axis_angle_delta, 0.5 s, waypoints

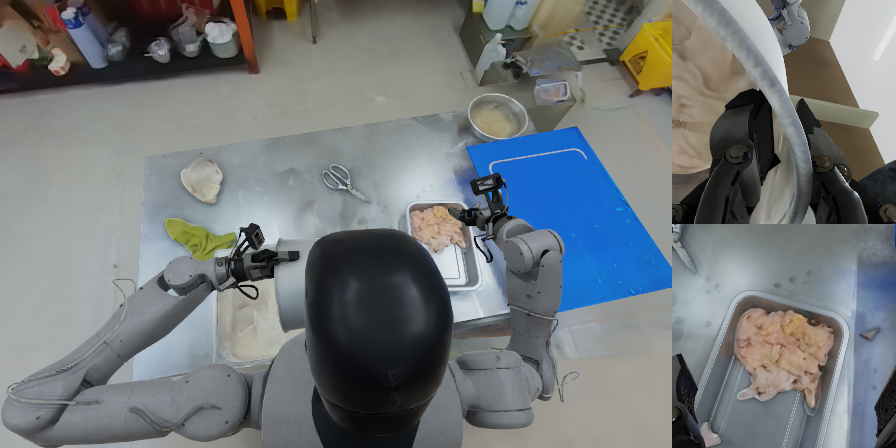R 455 -344 250, 79 22 -57, 27 -96 0, 121. L 292 122 329, 17 -98 0, 25 5 97, 8. Camera 11 32 1120, 42 -1 -91, -4 -100 -1

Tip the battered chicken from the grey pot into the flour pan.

left position: 0.4 0.2 0.4; rotation: -1.00 0.07 -0.02 17.0; gripper: 0.0
